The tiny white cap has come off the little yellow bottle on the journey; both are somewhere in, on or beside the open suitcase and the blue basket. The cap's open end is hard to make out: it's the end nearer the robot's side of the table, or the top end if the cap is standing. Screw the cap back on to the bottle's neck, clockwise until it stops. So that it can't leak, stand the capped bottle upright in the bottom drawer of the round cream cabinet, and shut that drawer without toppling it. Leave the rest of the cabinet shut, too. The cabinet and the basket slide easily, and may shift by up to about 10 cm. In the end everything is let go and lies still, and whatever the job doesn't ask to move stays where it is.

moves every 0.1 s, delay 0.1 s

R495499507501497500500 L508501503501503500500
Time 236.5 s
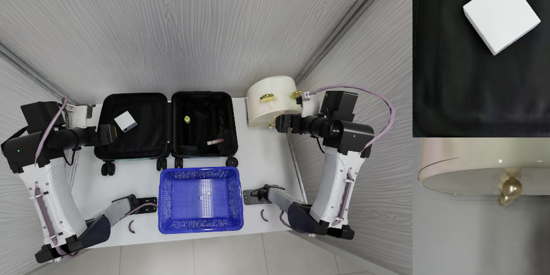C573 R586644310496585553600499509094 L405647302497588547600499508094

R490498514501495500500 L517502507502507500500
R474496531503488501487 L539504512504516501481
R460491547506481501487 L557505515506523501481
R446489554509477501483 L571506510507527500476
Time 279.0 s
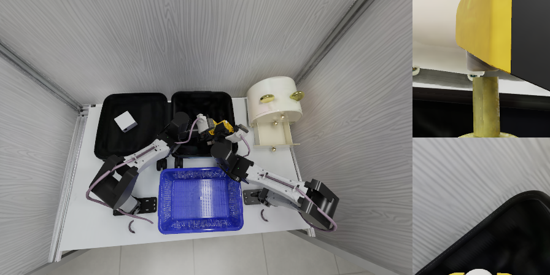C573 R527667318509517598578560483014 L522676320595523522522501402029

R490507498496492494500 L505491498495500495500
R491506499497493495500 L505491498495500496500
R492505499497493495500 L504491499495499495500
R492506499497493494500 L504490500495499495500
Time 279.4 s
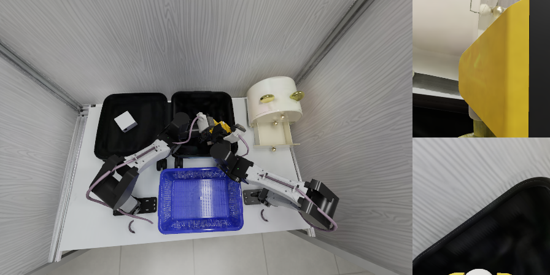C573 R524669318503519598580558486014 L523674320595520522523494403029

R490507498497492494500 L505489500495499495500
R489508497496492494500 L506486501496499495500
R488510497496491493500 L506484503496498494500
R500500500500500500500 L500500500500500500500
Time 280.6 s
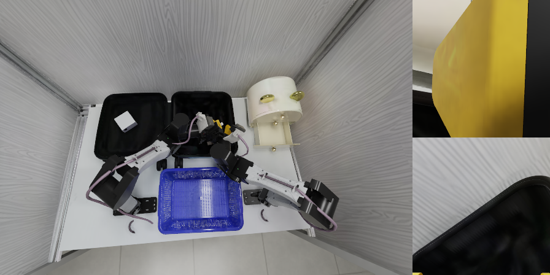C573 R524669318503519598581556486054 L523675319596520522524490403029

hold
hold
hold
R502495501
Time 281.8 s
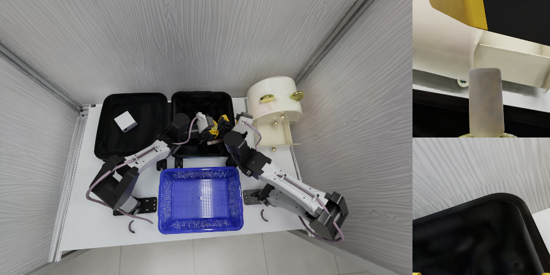C573 R533664322496533594597526495055 L523675319596520522524490403029

R500466502498460464500
R498467500500457465500
R496468499502454466500
R494470498504452468500
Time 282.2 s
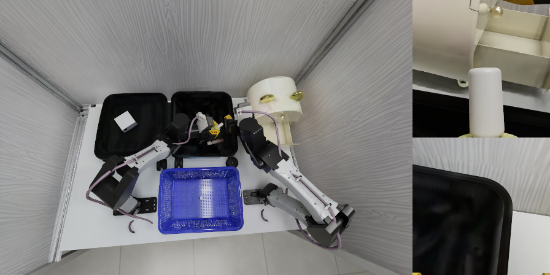C573 R538661323480549585595488529055 L523675319596520522524490403029

R492471498506450470500
R489478497509448473500
R487483496511446475500
R485486493514444479500
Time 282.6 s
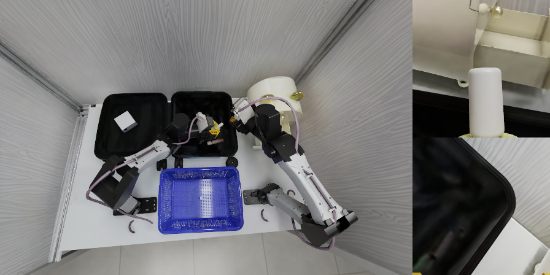C573 R540658323462559571565463566055 L523675319596520522524490403029

R483486493517443482500
R481488492521443487500
R479490492525444491500
R478493490529445495500
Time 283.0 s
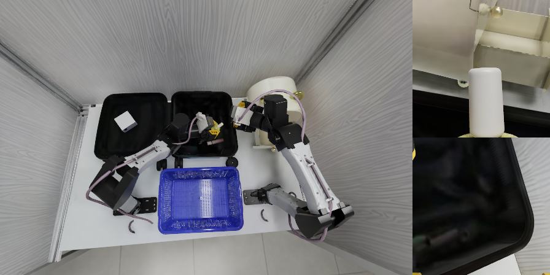C573 R538660322441563551515447584055 L523675319596520522524490403029

R477494489531446499500
R477498489528451502500
R478503490524457504500
R479505492512466503500
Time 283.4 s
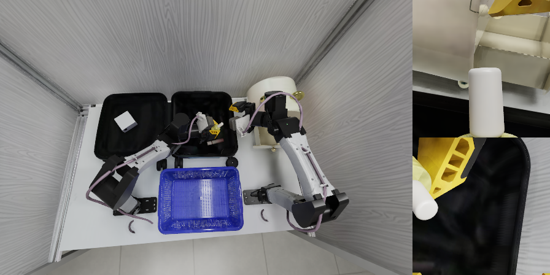C573 R533663321423557530474429566055 L523675319596520522524490403029

R481505495501474501500
R482502498488483495500
R483499500480490490500
R484499497476494485494
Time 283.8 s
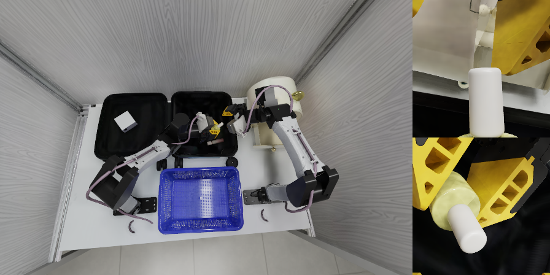C573 R529670318422562503454439565055 L523675319596520522524490403029

R488503495474496480494
R493503495480498482488
R496502498487499486490
R499498501493501492495
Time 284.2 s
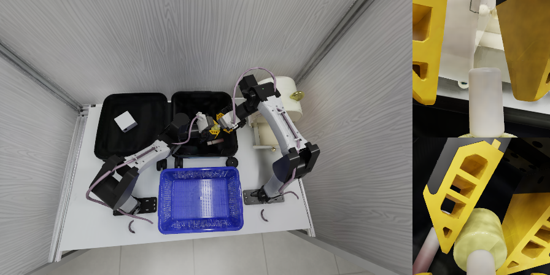C573 R525672315437574476440472575043 L523675319596520522524490403029

R499494503498502497500
R498493503
R498493501
R498492501
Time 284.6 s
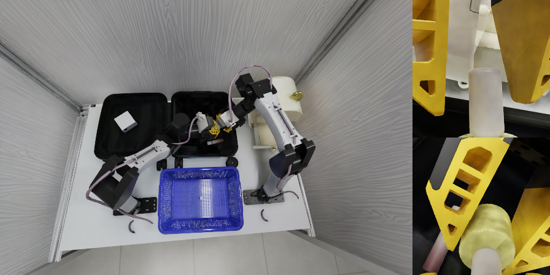C573 R526673315441576474438478575040 L523675319596520522524490403029

R497492501
R497492501
R497492501
R497492501
R497492501
R498493500
R498495500
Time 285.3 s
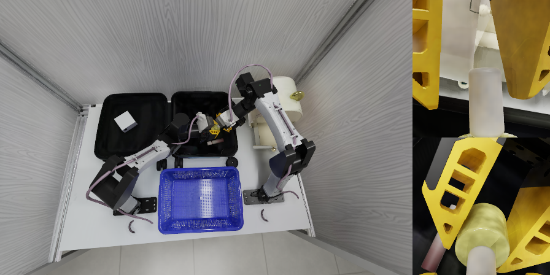C573 R525672315441577475438478576040 L523675319596520522524490403029

R498497500
R498498500
R498499499
R498499499
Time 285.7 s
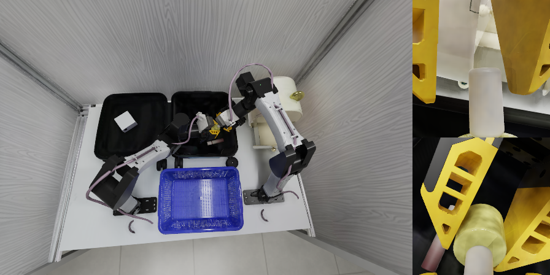C573 R525672315441577475439478576040 L523675319596520522524490403029

R498499499
R499499499
hold
hold
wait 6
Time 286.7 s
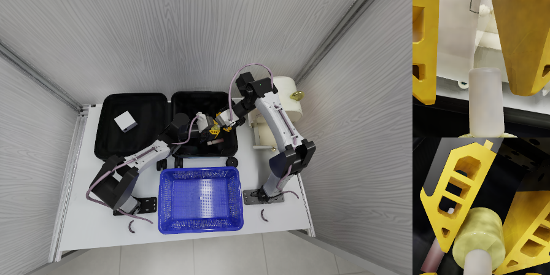C573 R525671315440576475439478576040 L523675319596520522524490403029

R500498497499499500500
R500496495499498500500
R499496497
R498497500
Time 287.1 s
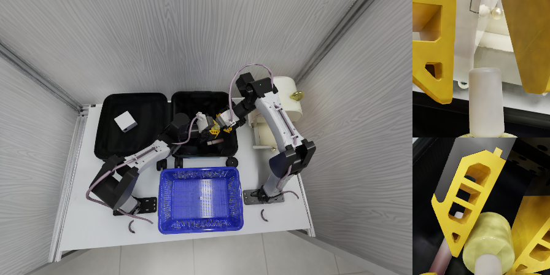C573 R525671314440575473439480577040 L523675319596520522524490403029

R498499501502498501494
R499499501502498501494
R499499501502499501488
R499499501502499501488
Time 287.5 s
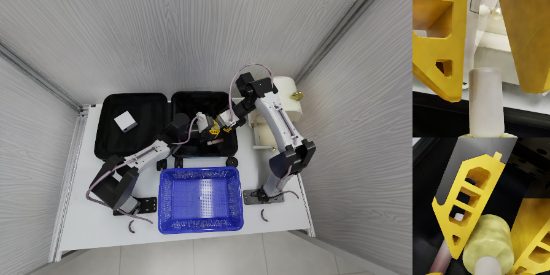C573 R525670313440575472439480577032 L523675319596520522524490403029

R499499501502499501488
R499499501502499501488
R500499501502499500489
R500500500502499500491
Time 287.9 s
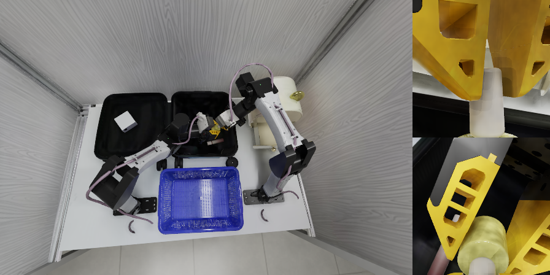C573 R525670314440575472439479577014 L523675319596520521523490403029

R500500501502499500492
R500500501502499500495
R500500500502499500495
R499503501502499500504
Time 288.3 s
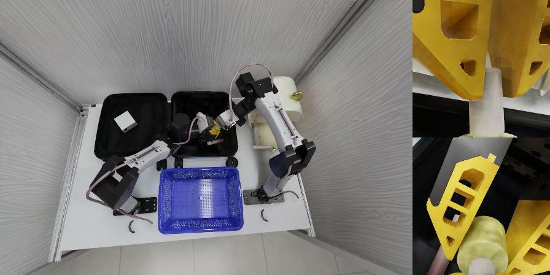C573 R525670314440575472439479577013 L523675319596520521523490403029

R497506501
R497507500
R496509498
R494511496
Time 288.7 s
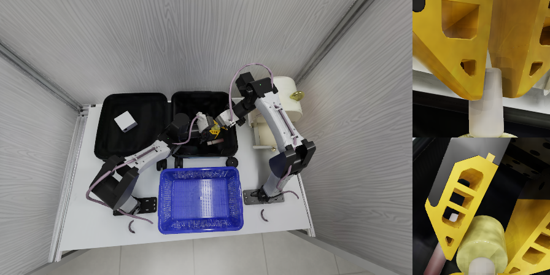C573 R525670314439575473439478576013 L523675319595520522525490404029

R494511495 L501499498
R496510493488514493500 L502498498
R496509493476528488500 L502497497
R496509493466540484500 L502497497
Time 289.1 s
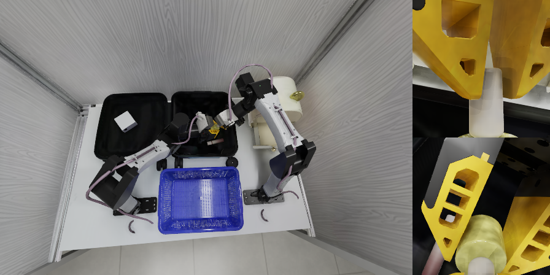C573 R524671315438574475442478578013 L522676320595521523526490404029

R497509493462545483500 L502497498
R497509493460548482500 L502497499
R497509493458550482500 L502496500
R497509493457551482500 L502496500
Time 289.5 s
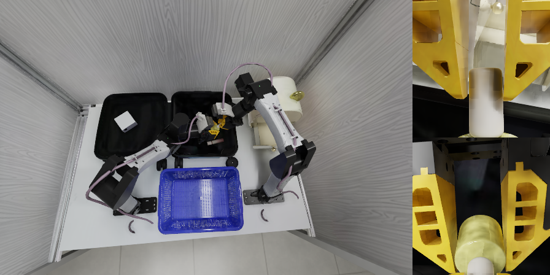C573 R523671314438575477485518597013 L522676319595521521524489404029

R500500500500500500500 L502496501
R500500500500500500500 L502496502
R499500500504495501500 L502496502
L502497501
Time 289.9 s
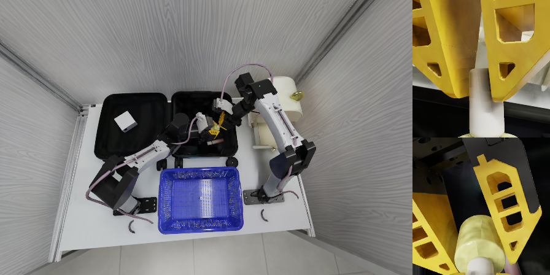C573 R523671314437575478504532595013 L523676319595521521524490403029

L502496501
R499501500495506498500 L502497501
R499501500490512496500 L502497501
R499502500487516495500 L502497501
R499502500485518494500 L502497501
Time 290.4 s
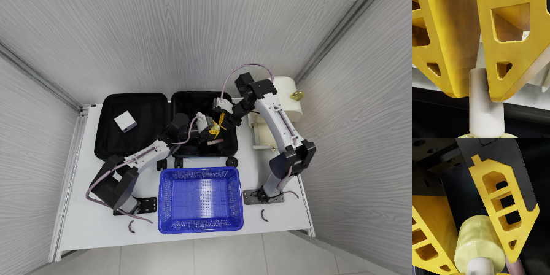C573 R523670315437575478510535593013 L523675319596520521524490403029

R499502499477528492500 L501498501
R499503499470537489500 L501498501
R500500500500500500500 L501498501
R500500500500500500500 L502498501
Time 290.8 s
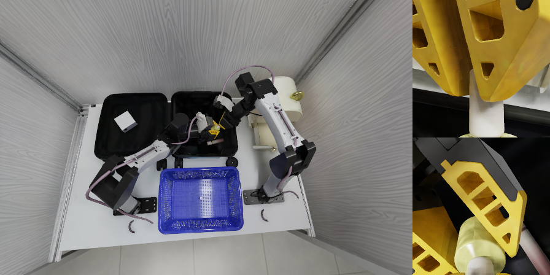C573 R522670315438575479531548582013 L523675319596520521523489403029

R499500501503497501500 L502498501
L501498501
R499500501496505499500 L501498501
R499500500491511497500 L501498501
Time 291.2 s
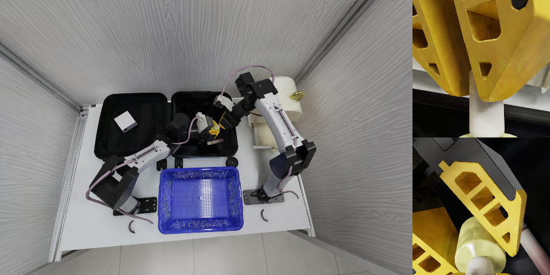C573 R523670315437575479531548582013 L523675319596520521523490403029

R499500500488516496500 L501498501
R500500500500500500500 L501499501
R500500500500500500500 L501498501
L501498501
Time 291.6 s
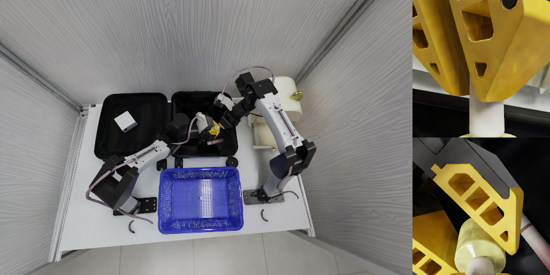C573 R522670315438575479536551578013 L523675319596520521523489403029

L501498501
L501499500500500499528
L500499500500500499528
L499504499498500501515
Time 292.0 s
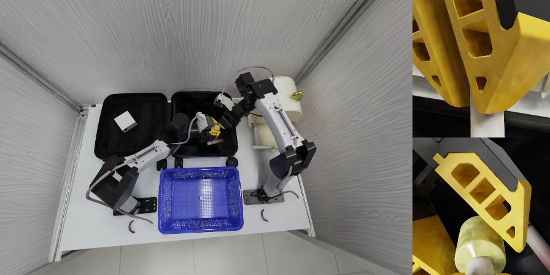C573 R522670315438575479536551578013 L523673319596517521523492403048

L498510498496500502500
L492508497496500502500
L486507496496500502500
R508499501503500499500 L471504492496500503500
R517497501505500498500 L457506488495500503500
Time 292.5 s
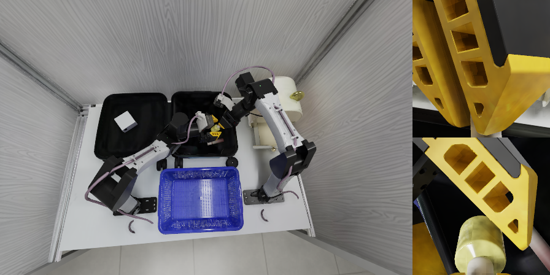C573 R522670315438575479536551578013 L522670319596516522523493403056

R540494499511500495500 L456511488494500503500
R561491497516500491500 L465516487494502503500
R578487494522500487500 L480523487493503504500
R582486490524498485500 L487526489493503504500
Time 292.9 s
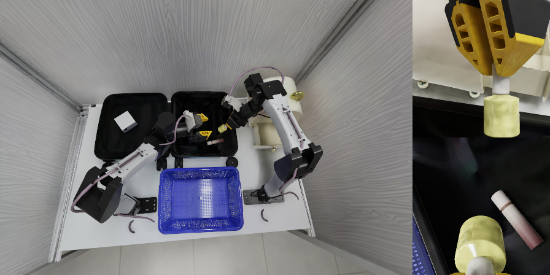C573 R534670315441579486538543582013 L512665318596514524525495403056

R583493486523497481500 L491526491493502504500
R582501485520496479500 L492525492493501504500
R582509484517495476500 L492524493493501504500
R582512484515494474500 L492524493493501504500
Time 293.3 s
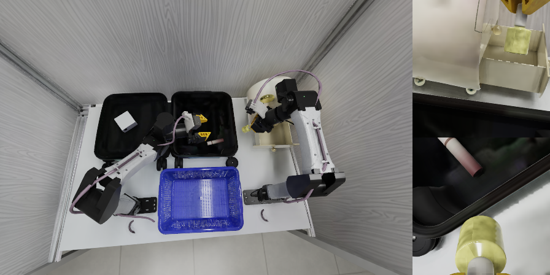C573 R556667312451587503543522587013 L511665317596514523524494403056

R583515485513494471500 L492524493493501504500
R583516484511494469500 L492523493493501504500
R577519486507494470500 L492523493493501504500
R571520488504494471500 L493518495495501503500
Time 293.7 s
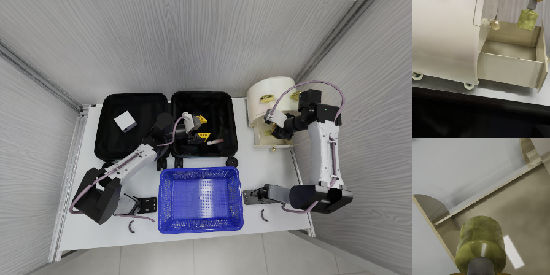C573 R583673308476596515543497590013 L511667317596516522524493403056

R549519496501495479500 L494515496496501502500
R531517502499497485500 L494515496495501502500
R517510502499499491500 L494515496495501502500
R511508499498500494500 L494515496495500502500
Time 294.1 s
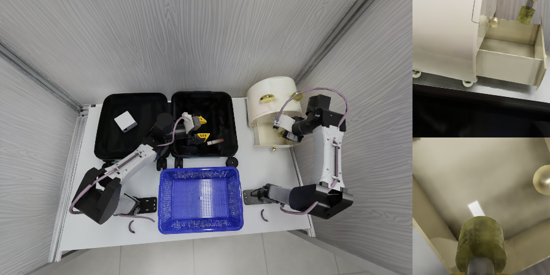C573 R596678308492598518538486591013 L510667316596516522523493403056

R508506496498501496500 L495515497495500502500
R508505497499501496500 L495515497496500502500
R507505497499501496500 L495514497496500502500
R507505496499501497500 L495515497496500502500
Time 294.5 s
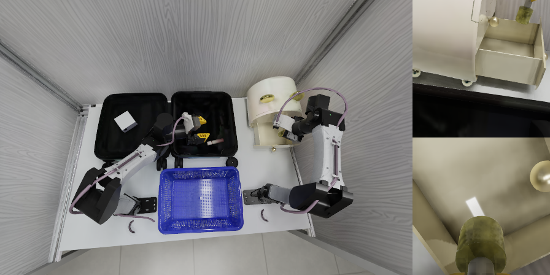C573 R598679309494598518537485592013 L510668316596516522523492403056

R507504496498501497500 L495515497496500502500
R507504496499501497500 L495515497496500502500
R506503497499502497500 L495514497496500502500
R506504497499502497500 L495514497496500502500
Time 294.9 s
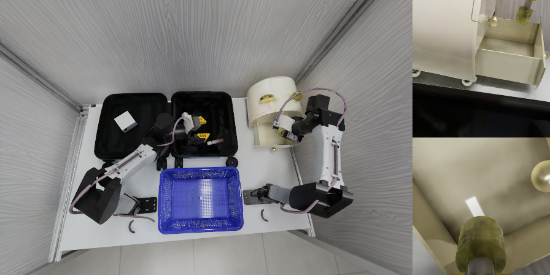C573 R598679309494598518537486592013 L510668316596517522523492403056

R507504497499502497500 L496511498496500502500
R507503497499502497500 L496510498497500502500
R507503497499502497500 L496510498497500501500
R507504497499502497500 L496509499497500501500
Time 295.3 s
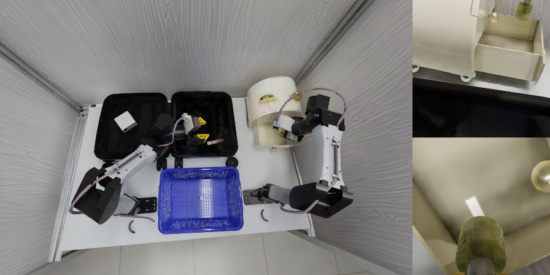C573 R598679309494598518537486592013 L510669316596517522523491403056

R507503497499502497500 L497509499497500501500
R507503497499502497500 L497508499497500501500
R507503497499502497500 L497508498497500501500
R507504497499502497500 L497508498497500501500
R507503497499502497500 L497508499497500501500
R505503497499502497500 L497508498497500501500
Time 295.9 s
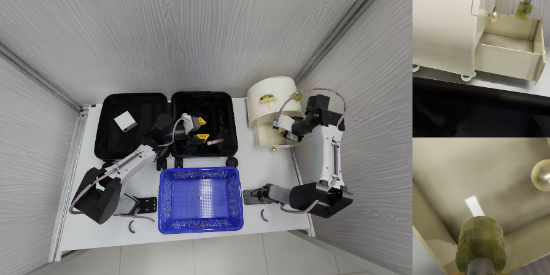C573 R598679309494598518537486592013 L510669316596518522523491403056

R505503497499502498500 L497508498497500501500
R505503497 L497508498497500501500
R504503497 L497508498497500501500
R504503497 L497508498497500501500
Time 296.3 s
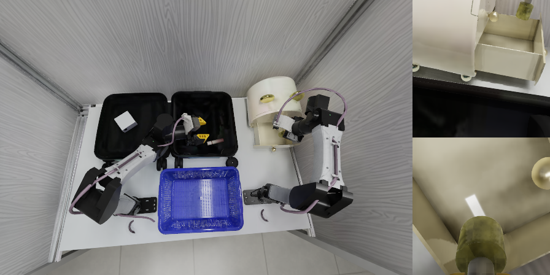C573 R598679309495598518537486592013 L510669316596518522524491403056

R504503497 L497507499
R504502497 L498505499
R504502497 L499503499
R504502498 L500503499
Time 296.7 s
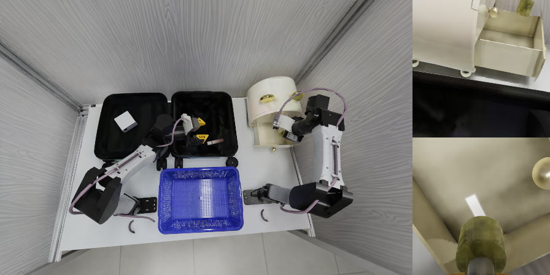C573 R598679309495598517537486592013 L509671316596518522524490403056

R504502498 L500503499
R504510498498501498500 L500503499
R504517499497501498500 L500503499
R505529499496502498500 L500503499
R505536499495502497500 L500503499
R505540497495502497500 L500502500
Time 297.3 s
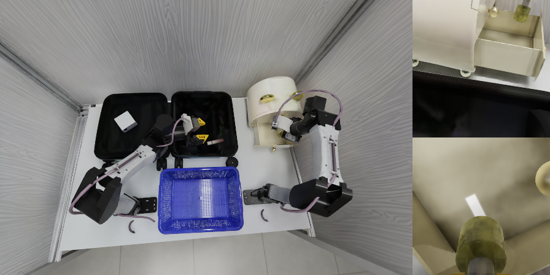C573 R599685310495598517537486592013 L509671316596518522524490403056

R504540496496502497500
R503535494497502497500
R502531493497503498500
R502523494497502498500
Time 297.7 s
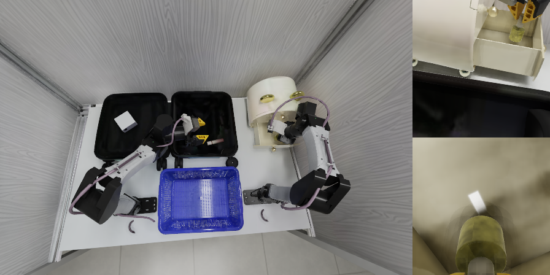C573 R599697310496599515537487592013 L509671316596518521523490403056

R502519495497502498500
R502512495498502498500
R502511495498502498500
R501510494497502498524
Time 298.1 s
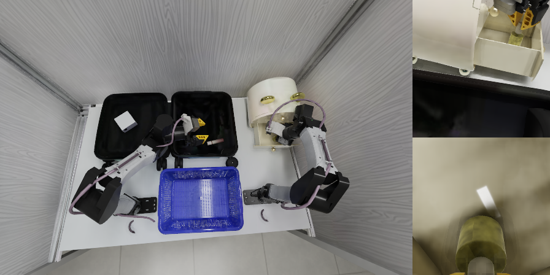C573 R599700310497599515537487592013 L509671316596519521523490403056

R502509494497502498524
R501509493497502499513
R501508493497502499500
R501508493496502499500
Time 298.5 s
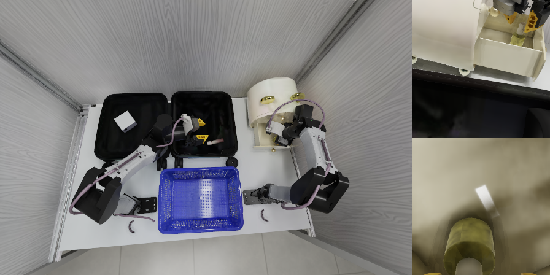C573 R600700310497599516537486592036 L509671316596519521524489403056

R500508492496502499500
R501508493496502499500
R501508493496502499500
R501501493497502499500
R501494493497502499500
R502476491499503499500
R503459490501504500500
R504455485508513502500
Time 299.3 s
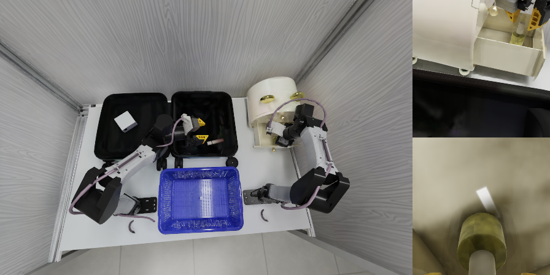C573 R599698308496599512537490592036 L509671316596519521524489403056

R505457482514522505500
R503471475519534510500
R499488468519542516500
R493504466519546522500
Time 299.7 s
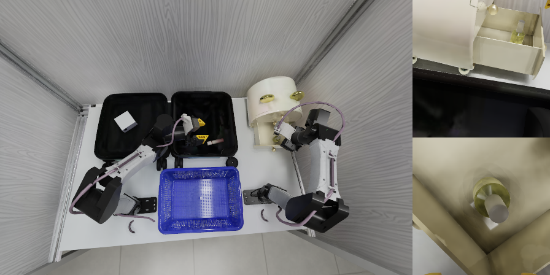C573 R600686301496596527557480580036 L509671316596519521524489403056

R491509470520547525500
R488513475520545526500
R487516479521543527500
R488525487517535525500
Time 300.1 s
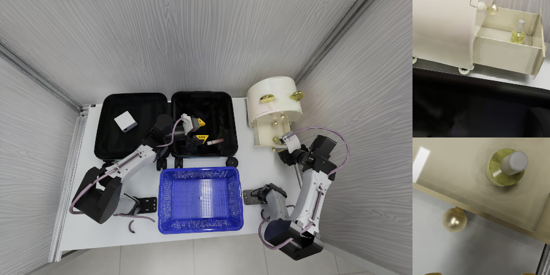C573 R599690291496586550590481540036 L509671316596519521524489403056

R490532493514528522500
R492533498509518516500
R493532498504511512500
R496519499502507508500
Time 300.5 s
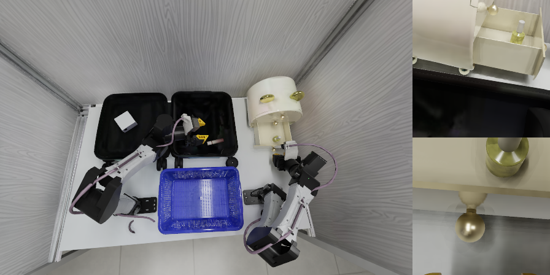C573 R596700289497577564599493513036 L509671316596519521524489403056

R498509499501505505500
R500502500501503503500
R500501499501503502500
hold
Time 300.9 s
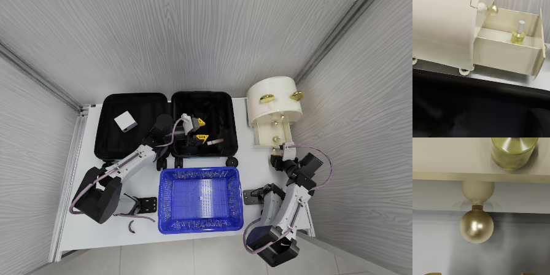C573 R596703289496576565599497510036 L509671316596519521524489403056

hold
R500502499
hold
R500502499
hold
